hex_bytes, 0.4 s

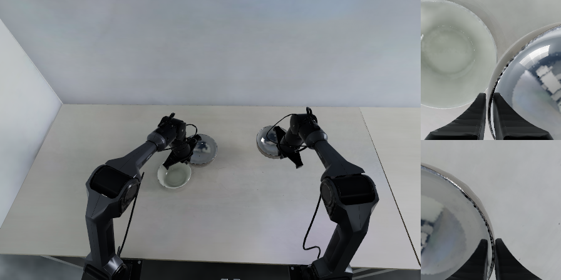R 257 811 479, -4 100 9, 38 10 -92, 6. L -101 820 466, 9 99 5, 71 -10 70, 6. Camera 936, -1 83 56, 100 1 0

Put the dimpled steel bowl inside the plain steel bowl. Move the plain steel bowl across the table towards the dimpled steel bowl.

800800800800800800FFF5B98C18297FE7C9961FFF
